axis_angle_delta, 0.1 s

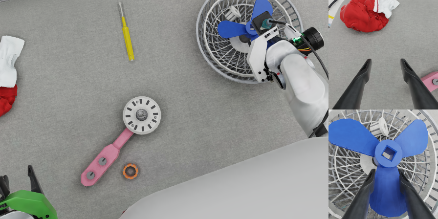R 379 -236 61, 71 -2 -70, 18 -96 21, 30. L 260 261 132, 82 5 -57, 6 -100 0, 41. Camera 159 37 797, 19 -6 -98, -32 -95 0

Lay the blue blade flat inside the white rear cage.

right position: 0.3 0.2 -2.2; rotation: -0.18 0.25 0.95 0.3; gripper: 0.0
left position: 0.0 0.0 0.0; gripper: 4.1
